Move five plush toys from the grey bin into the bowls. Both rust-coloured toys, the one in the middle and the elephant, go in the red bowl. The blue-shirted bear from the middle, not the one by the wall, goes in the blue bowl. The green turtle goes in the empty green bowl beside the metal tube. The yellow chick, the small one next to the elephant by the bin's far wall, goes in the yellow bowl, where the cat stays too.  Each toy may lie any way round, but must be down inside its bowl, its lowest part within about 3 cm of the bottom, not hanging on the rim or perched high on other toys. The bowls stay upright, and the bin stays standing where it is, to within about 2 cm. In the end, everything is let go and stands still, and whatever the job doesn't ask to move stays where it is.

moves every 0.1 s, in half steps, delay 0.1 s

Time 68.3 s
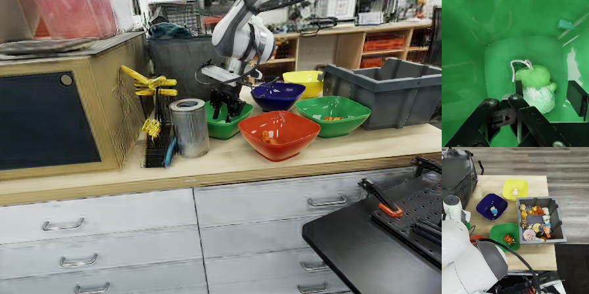C529 R493594460467594492426480564053e574470386

hold
R513452500
R524406505
R553372510499506498500
R583352507498514497500
R620360502497522492500
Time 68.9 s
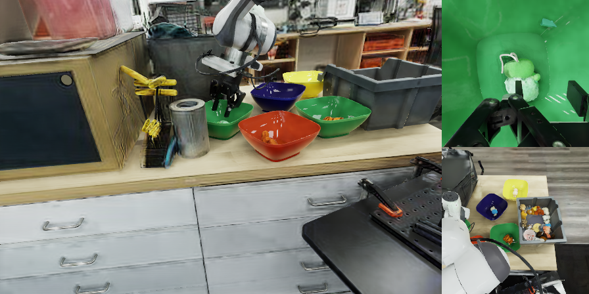C529 R494582465465593495427476565053e578465384

R605404486496520491500
R614418482494522489500
R622426483494526489500
R639418488494532489500
R638422491494530489500
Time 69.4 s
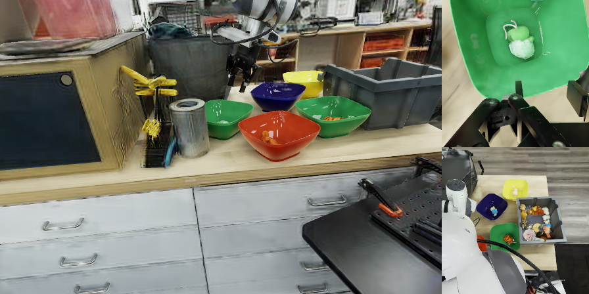C529 R512565471466594501437476574053e586453378

R633428487494528489500
R622440483494526489500
R593460477494520489500
R590468477496518491500
R596472481496520491500
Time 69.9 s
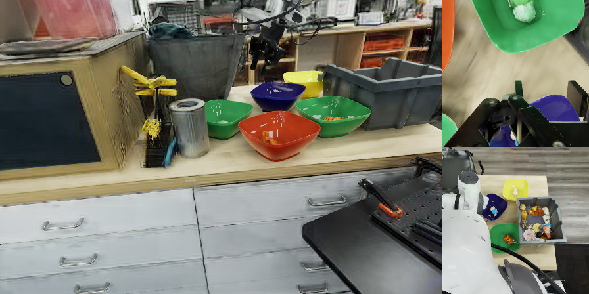C529 R529555474468595506448477582053e594445372

R606472488497522490500
R592474486497518490500
R594478489498520491500
R597480489497520492500
R607484492498522491500
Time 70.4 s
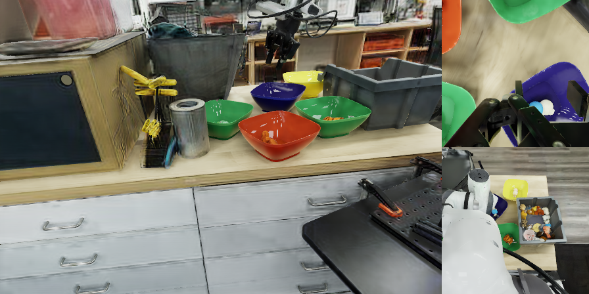C529 R543552477471595509456478587053e599442369

R590486490498518491500
R591488491500520493500
R592490493500522493500
R603494497500524493500
R586494495500518493500
